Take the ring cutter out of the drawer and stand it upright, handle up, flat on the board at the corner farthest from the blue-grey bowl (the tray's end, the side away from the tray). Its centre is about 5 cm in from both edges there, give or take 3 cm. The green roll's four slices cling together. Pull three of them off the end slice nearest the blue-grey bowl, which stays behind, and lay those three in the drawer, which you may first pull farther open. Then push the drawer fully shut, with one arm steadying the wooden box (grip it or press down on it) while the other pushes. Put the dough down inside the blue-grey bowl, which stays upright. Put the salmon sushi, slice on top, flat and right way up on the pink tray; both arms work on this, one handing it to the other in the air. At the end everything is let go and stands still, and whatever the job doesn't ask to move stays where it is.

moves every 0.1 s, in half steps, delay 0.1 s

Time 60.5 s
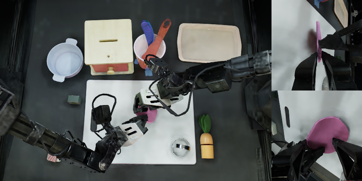C575 R506693288447584485581555521051 L508696283553554565559421517006

R511512511 L499504504
R509512511 L499504501
R509510511 L497504503
R509510511 L497504503
R509512511 L497504503
R509510511 L497504503
R510512510 L497504503
R509512511 L497504503
R509512511
R509512511
R509510511
R507508510500500497514
R504506510
R502506510501500499507
R497504506
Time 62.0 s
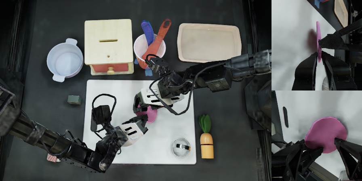C575 R507693288449584485582554521061 L508696283553554565559421517005

R496502504
R496504507
R506490508
R511474508
R523454511503498503500 L489490500
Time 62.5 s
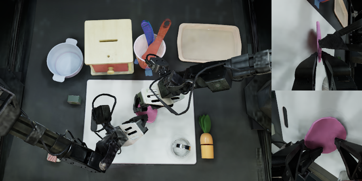C575 R507693289449585485582553522061 L508696283553554566559421517005

R531442511504494504500 L479480499
R517450505513482513500 L459460502497496500495
R506466500517472517500 L443444503496494499495
R499480499511478514500 L460448498
R496482499511480514500 L458456501493490493495
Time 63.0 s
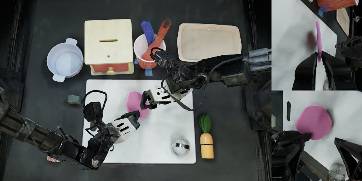C575 R512686290447583485576555535061 L501692285549556567560423521005

R494482497514476517500 L442464511489480492495
R493482496513478515500 L445466511490480490495
R494482497513478515500 L441468512490478490495
R494482497516476518500 L434470514487476490495
R494482500514480517500 L441472512489480492495
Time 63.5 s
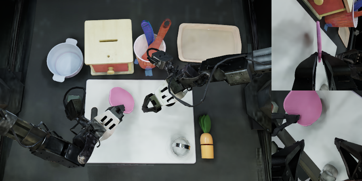C575 R512684290443580483562556554061 L488688289540559570552423536005

R496482499513480515500 L439472513489478492495
R496482499514476517500 L432474515487474490495
R494482497512480517500 L439476513489478492495
R494482497512480517500 L438476515489478492495
R496482499514478517500 L432478518486476492495
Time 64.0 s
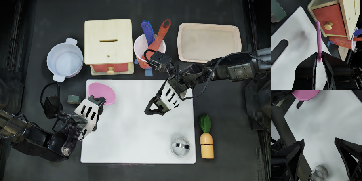C575 R512683289438576480544555571061 L474685294528564571540425552005

R496482499511480514500 L441480515487478493495
R496484499511480514500 L438480518487478493495
R496484496513476515500 L431480522487474493495
R496484496511480514500 L439482519490476493495
R497482497511480514500 L442484528491478494495
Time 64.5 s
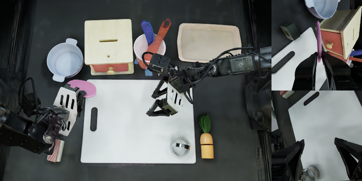C575 R511681289434571476524550583061 L460681298518570569525429566005

R497482497514476517500 L438484540491478494495
R497484497511480514500 L450486537491482494495
R496484496510480513500 L458486549494488497495
R496484496511478514500 L463488561497492497495
R496484496511478514500 L468488564497494497495
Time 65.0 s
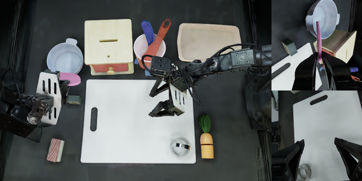C575 R511679289432568471503542591061 L448678306510574566513433573005

R497484497511478514500 L474492570
R497484497513476515500 L478492574
R497484494513478515500 L483494575
R497484494514474517495 L489514562
R497482494516470518495 L493532547
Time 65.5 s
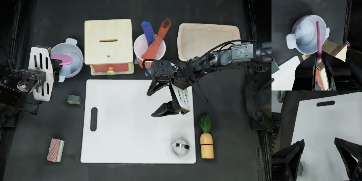C575 R511677288432564466482530594060 L442677322509576565510435575005

R497484497510480513500 L499528527
R497486497509482511500 L503532514
R494484494510480513500 L504536510
R493484496510480513500 L504536510
R491482497509486511500 L503528508
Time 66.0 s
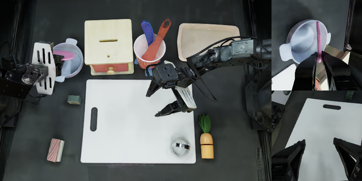C575 R512676288433562460463518591057 L442684327510576565509434575005

R489482497509486511500 L501524507
R489482497509484514500 L501522504
R489482497509484514500 L500520503
R490484499507484513500 L500520503
R490486499506488508500 L500516503
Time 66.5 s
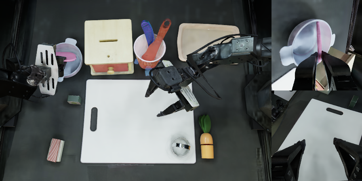C575 R512674287434561456450508586057 L442688328510575565509434575005

R489486497506488508500 L500516503
R489488497507486510500 L500516503
R490490499504488507500 L501512501
R489490500501496504500 L501508501
R489490500 L499504501
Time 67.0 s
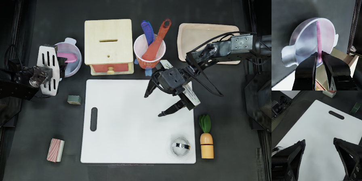C575 R512673287435560453442502582057 L442691328510575565510434575005

R489492500
R490492499
R489492500
R489492500
R490492499
R489492497
R489492497
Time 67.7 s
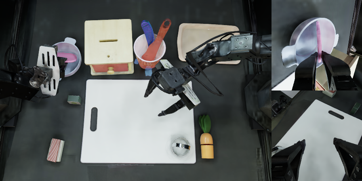C575 R512673287435560453442501582057 L442691329510575565510434574005

R489492497
R489492497
R489492497
R493492499
R496494499
hold
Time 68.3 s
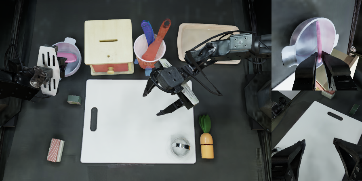C575 R511672287434559454443501582057 L442691329510575566510434574005

R497498497
hold
hold
L500500500500500500514
L501500499500500500512
L500500500500500500509
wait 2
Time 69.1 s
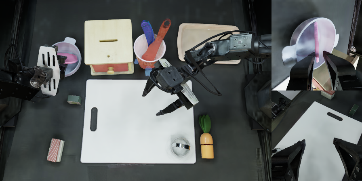C575 R511672287434559454443501582057 L442691329509575566511434574016

hold
L500494494
L500490492
L500480483
L501472476
L504462467
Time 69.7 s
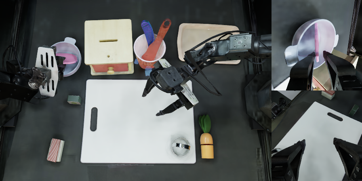C575 R511672287434559453443501582057 L441690327508575566511434574016

L504458465
L504454448500508503500
L501454434502514510500
L499472426502522518506
L501490428502528524506
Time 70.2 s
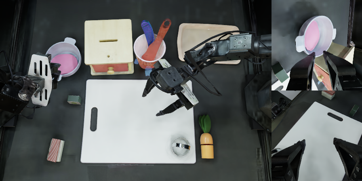C575 R511672287434559453443501582057 L440682317509574566519434572017

L502502429503532525508
L501506431503534528505
L501506431503534528506
L501506431503532528500
L501506428503532528506
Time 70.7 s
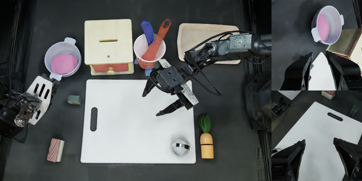C575 R511672287434559453443501582057 L439683303509574566550439562028

L501506428503532528505
L499506429503532528507
L499506429503532528505
L499506426503532528506
L498506428503532528500
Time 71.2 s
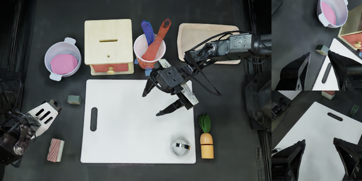C575 R511672287434559453443501582057 L438686288509574567576452544037

L498508428502534530506
L498506428502532530500
L498506428502532527506
L498506428502532527505
L499506426503534528506
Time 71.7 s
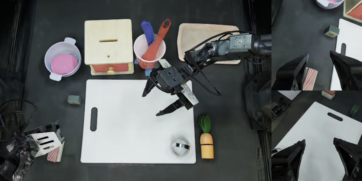C575 R511672287434559453443501582057 L436688274508574567594471520046

L498504428503532528500
L496504426500532528506
L496504426500532528505
L498512436502526524505
L498518445500522520500
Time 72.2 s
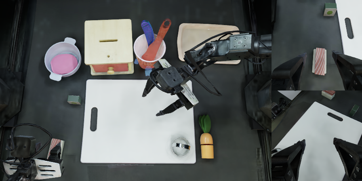C575 R511672287434559453443501582057 L435691260508573567600494494055

L500520463499512510500
L501520479497506503500
L503512486
L503502489
L501496490
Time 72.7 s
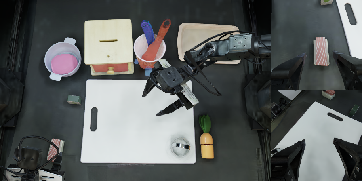C575 R511672287434559453443501582057 L435696255508573568599502487057

L503494491
L503494491
L503494491
L503494491
L503494491
L501494493
L501494493
L501494496
L501496496
L500496497
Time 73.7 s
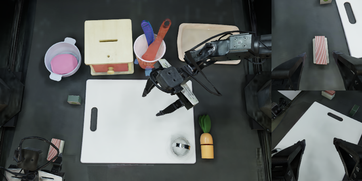C575 R511672287434559453443501582057 L435695254509574567599501486057

L500496497
L500496497
L500496497
L503496497
L501494499
L501496499
L501496499
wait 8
L500508500
L500516500
L501534499
L500550500
L500550500
L499542504
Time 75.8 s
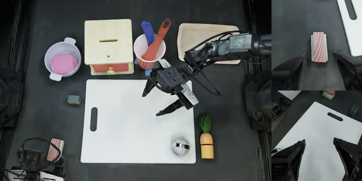C575 R511672287434559453443501582057 L436699253509575566599500486057

L497528506
L497516506
L496512507
L497510509
L497510509
L497510509
L496510507
L496510507
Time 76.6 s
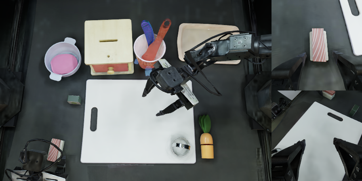C575 R511672287434559453443501582057 L436703253509575566599500486057

L496508507
L496506507
L496506507
L496506507
L496506507
L496506507
L499506504
L499504504
hold
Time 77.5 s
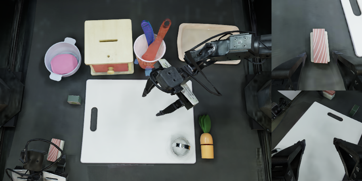C575 R511672287434559453443501582057 L435704253509574566599500486057

hold
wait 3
L500500500500502500460
L500500500500502500460
L500500500500500500460
L499500499500500500463
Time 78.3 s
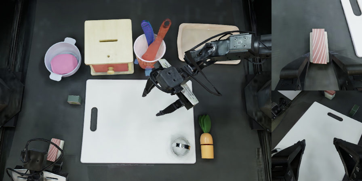C575 R511672287434559453443501582057 L435704254509574567599500486037

L499500499500500500463
L499500499500500500463
L503484503
L506468503
L517444508500504500490
L531424511499508499490
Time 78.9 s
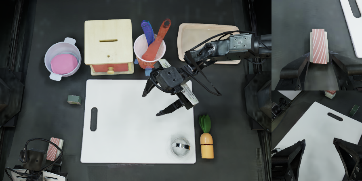C575 R511672287434559453443501582057 L435702254509573568599501485037

L561432518496520499490
L584448523496530499490
L601462529496538496490
L609468528496544496490
L611468533497546497490
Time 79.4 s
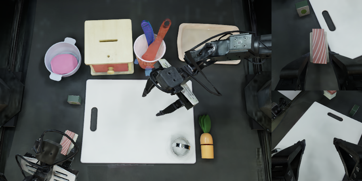C575 R511672287434559453443501582057 L450692259522574564594503465037

L611470535497546497490
L611470535496546496490
L609470534497546494490
L611468535497546494490
L609468534499546496490
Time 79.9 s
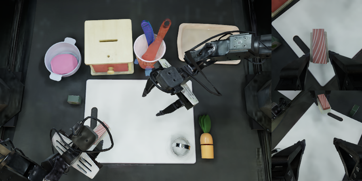C575 R511672287434559453443501582057 L473688267542575551575503434037

L604464537497538494490
L601462537497530494490
L581460529496516493490
L564462523496506493490
L540474511497502494490
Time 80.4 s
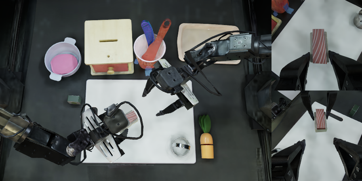C575 R511672287434559453443501582057 L491684276552576540558503419037

L524482498497502494490
L516486496
L513488496
L513486496
L511486497
